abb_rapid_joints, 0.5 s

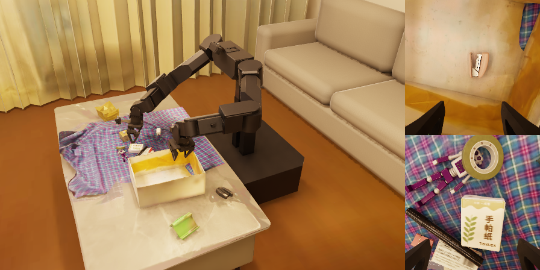R joints -64 -5 64 -52 -75 -74 61, 691 27 77, 21 10 -97, -42 -89 -18, 81. L joints 83 -59 -84 68 61 -75 -56, 577 397 177, 10 -14 -99, -99 -8 -9, 53. Torso joints 239. Base. Camera 1034 1643 1200, -34 -75 -56, -91 42 0
T_ROB_R: MoveAbsJ [-64.2,-5.0,63.6,-52.3,-75.3,-73.6,60.6], vmax, fine, tool0;
T_ROB_R: g_MoveTo 80.9;
T_ROB_L: MoveAbsJ [82.8,-59.1,-83.8,68.0,60.7,-75.2,-56.2], vmax, fine, tool0;
T_ROB_L: g_MoveTo 52.8;
Set_torso [238.8];
Set_base [0.0,0.0,0.0];

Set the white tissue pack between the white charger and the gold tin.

T_ROB_R: MoveAbsJ [-62.8,-6.1,62.2,-48.6,-75.3,-72.1,59.0], vmax, fine, tool0;
T_ROB_R: g_MoveTo 82.2;
T_ROB_L: g_MoveTo 54.2;
